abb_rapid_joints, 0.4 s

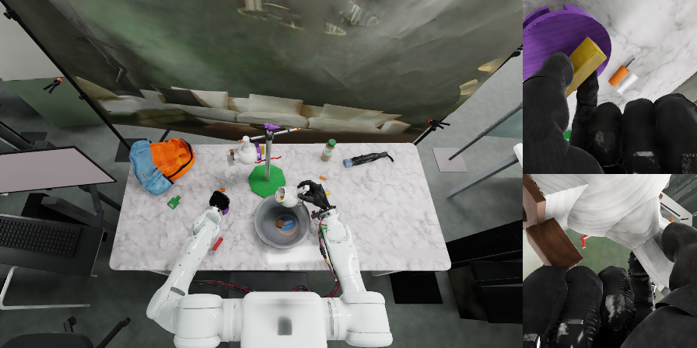R joints -93 -73 82 -89 -3 -28 6, 463 -114 276, -2 96 29, -100 -2 -2, 20, tips -20 -149 180, -16 -169 173, -14 -128 91, -2 -131 77, 6 -133 70. L joints 88 -54 -67 -91 89 -9 -16, 475 245 40, -1 -1 -100, 100 -3 -1, 10, tips -24 154 192, -10 158 185, -29 126 96, -17 127 82, -2 122 75. Camera 47 55 1313, 43 -1 -90, -1 -100 0
T_ROB_R: MoveAbsJ [-93.4,-73.3,81.7,-89.1,-2.5,-27.8,5.8], vmax, fine, tool0;
T_ROB_R: g_MoveTo 20.2;
T_ROB_R: Set_thumb [-19.9,-149.2,180.5];
T_ROB_R: Set_index [-16.0,-169.4,173.5];
T_ROB_R: Set_middle [-13.6,-128.0,91.1];
T_ROB_R: Set_ring [-2.1,-131.0,77.1];
T_ROB_R: Set_little [6.1,-132.6,70.3];
T_ROB_L: MoveAbsJ [87.5,-54.3,-67.0,-91.3,89.1,-8.7,-16.1], vmax, fine, tool0;
T_ROB_L: g_MoveTo 10.1;
T_ROB_L: Set_thumb [-24.3,153.8,191.8];
T_ROB_L: Set_index [-9.9,158.5,184.9];
T_ROB_L: Set_middle [-28.9,126.2,96.4];
T_ROB_L: Set_ring [-17.1,127.0,81.7];
T_ROB_L: Set_little [-2.1,122.3,74.8];

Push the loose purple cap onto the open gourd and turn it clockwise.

T_ROB_R: MoveAbsJ [-95.2,-66.9,80.9,-105.4,-22.0,-15.8,4.5], vmax, fine, tool0;
T_ROB_R: g_MoveTo 0.0;
T_ROB_R: Set_thumb [-20.5,-149.8,180.3];
T_ROB_R: Set_index [-16.1,-169.7,173.6];
T_ROB_L: MoveAbsJ [89.9,-56.2,-75.9,-101.4,71.4,-9.8,-26.4], vmax, fine, tool0;
T_ROB_L: g_MoveTo 0.0;
T_ROB_L: Set_thumb [-24.4,154.0,191.7];
